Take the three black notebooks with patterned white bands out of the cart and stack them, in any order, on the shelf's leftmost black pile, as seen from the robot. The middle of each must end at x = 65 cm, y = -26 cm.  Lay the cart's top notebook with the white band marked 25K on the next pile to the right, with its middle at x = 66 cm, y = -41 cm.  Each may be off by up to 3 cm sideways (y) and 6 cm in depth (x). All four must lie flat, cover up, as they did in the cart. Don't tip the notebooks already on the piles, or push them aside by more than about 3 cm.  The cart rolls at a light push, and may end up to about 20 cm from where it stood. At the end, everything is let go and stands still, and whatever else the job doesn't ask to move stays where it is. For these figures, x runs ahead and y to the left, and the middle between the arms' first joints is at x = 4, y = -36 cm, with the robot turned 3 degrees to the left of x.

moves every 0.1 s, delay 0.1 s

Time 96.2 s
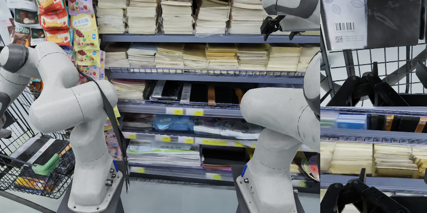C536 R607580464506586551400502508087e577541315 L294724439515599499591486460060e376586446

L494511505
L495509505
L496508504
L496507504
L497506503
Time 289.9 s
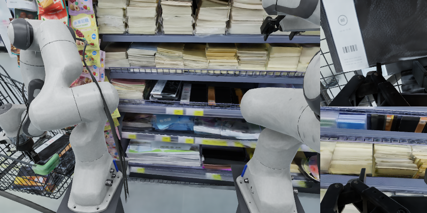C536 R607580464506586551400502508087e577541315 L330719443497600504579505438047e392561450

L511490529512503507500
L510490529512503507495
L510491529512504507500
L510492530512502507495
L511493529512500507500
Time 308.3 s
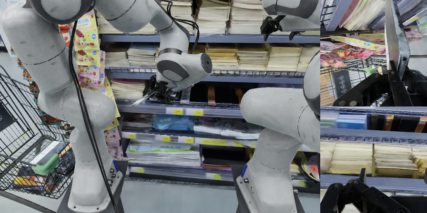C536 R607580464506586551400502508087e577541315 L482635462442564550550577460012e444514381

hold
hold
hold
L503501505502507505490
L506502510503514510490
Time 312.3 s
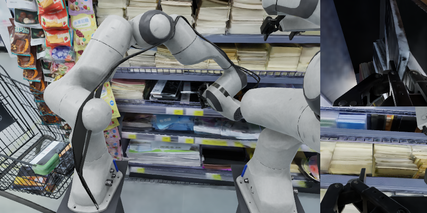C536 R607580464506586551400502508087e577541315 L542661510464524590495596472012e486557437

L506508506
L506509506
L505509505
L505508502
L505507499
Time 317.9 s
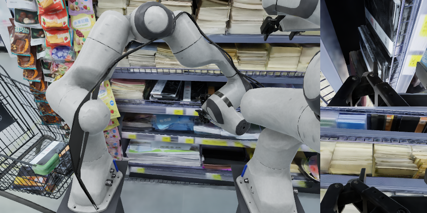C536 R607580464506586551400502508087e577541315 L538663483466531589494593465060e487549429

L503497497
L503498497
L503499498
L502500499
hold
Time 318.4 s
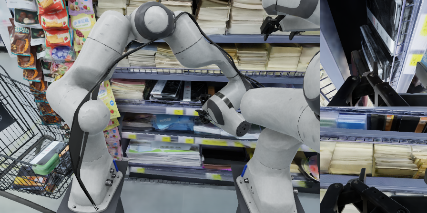C536 R607580464506586551400502508087e577541315 L538662481466530589494594466060e487549428

hold
L501501502
L501501501
hold
L500502501
L500502501
L500502501
L500502501
L500502501
L500502501
L500502501
L500502501
L500502501
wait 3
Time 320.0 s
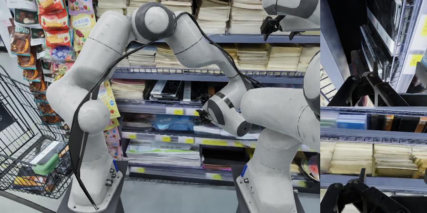C536 R607580464506586551400502508087e577541315 L539663482466530589494594466060e487549428

hold
hold
hold
hold
hold
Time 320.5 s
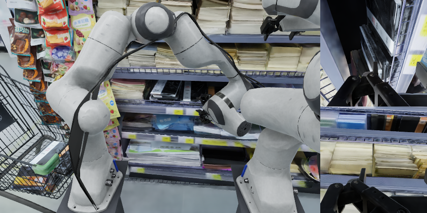C536 R607580464506586551400502508087e577541315 L539663482466530589494594466060e487549428

done
